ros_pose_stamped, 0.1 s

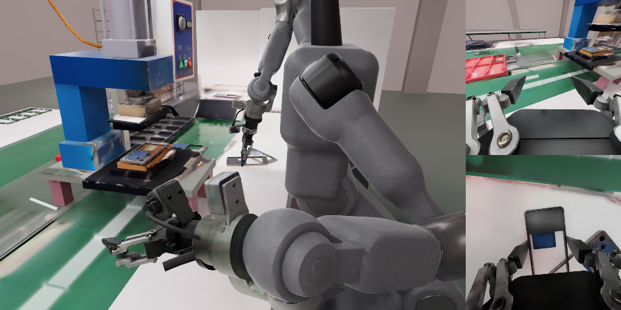R 262 -317 11, 20 1 -98, 21 -98 3, 77. L 300 464 203, 90 -35 -27, -37 -93 -2, 88. Camera 34 862 511, 21 -91 -37, -97 -23 1
right_pose: {position: {x: 0.2616, y: -0.3166, z: 0.0110}, orientation: {x: 0.989, y: 0.105, z: 0.101, w: 0.006}}
right_gripper: {position: 0.0767}
left_pose: {position: {x: 0.2996, y: 0.4639, z: 0.2031}, orientation: {x: 0.781, y: -0.155, z: 0.596, w: 0.108}}
left_gripper: {position: 0.0882}

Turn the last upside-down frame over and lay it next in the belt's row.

right_pose: {position: {x: 0.2615, y: -0.3168, z: 0.0107}, orientation: {x: 0.989, y: 0.105, z: 0.101, w: 0.006}}
right_gripper: {position: 0.0663}
